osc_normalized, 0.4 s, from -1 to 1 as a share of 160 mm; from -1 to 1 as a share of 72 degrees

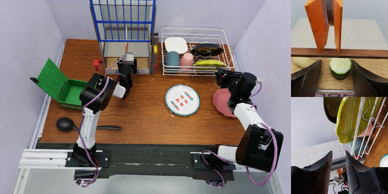R 404 -326 199, 96 1 -29, -29 0 -96, 24. L 541 143 76, 100 6 -4, 6 -100 0, 52. Camera -168 68 934, 49 -3 -87, 1 -100 5

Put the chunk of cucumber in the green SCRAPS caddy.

[0.000, 0.000, 0.000, 0.000, 0.000, 0.000, 0.44, 0.003, 0.009, 0.000, 0.000, 0.000, 0.000, -0.21]
